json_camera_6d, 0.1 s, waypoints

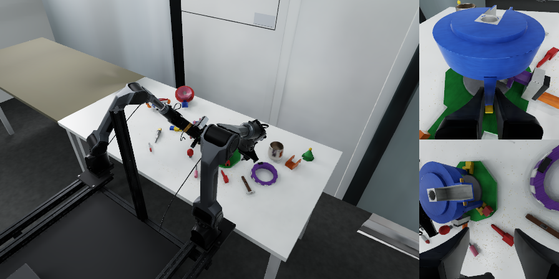R 127 56 1216, -19 42 89, 61 76 -23, 59. L 9 22 1391, 81 58 8, -37 61 -70, 12. Camera 948, 1 -77 -63
{"right": {"position": [0.127, 0.056, 1.216], "rotation": [0.766, -0.498, 0.406, 0.613, 0.757, -0.227], "gripper": 0.059}, "left": {"position": [0.009, 0.022, 1.391], "rotation": [0.452, -0.537, -0.712, -0.372, 0.612, -0.698], "gripper": 0.012}}

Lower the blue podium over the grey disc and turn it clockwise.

{"right": {"position": [0.127, 0.055, 1.216], "rotation": [0.766, -0.500, 0.405, 0.613, 0.758, -0.223], "gripper": 0.059}, "left": {"position": [0.008, 0.025, 1.386], "rotation": [0.477, -0.576, -0.664, -0.312, 0.595, -0.741], "gripper": 0.000}}
